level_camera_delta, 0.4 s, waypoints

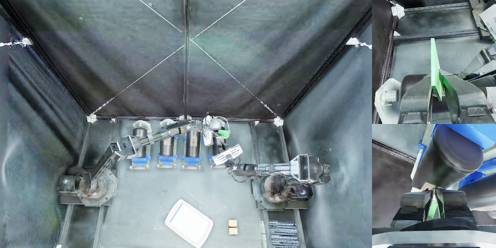R 200 1117 443, -17 57 81, -89 26 -37, 0. L 199 1072 478, 85 53 3, 0 7 -100, 3. Camera 1260, 1 89 45, 100 -1 0

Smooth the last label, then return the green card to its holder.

R499482493499500499500 L468447520503492500497
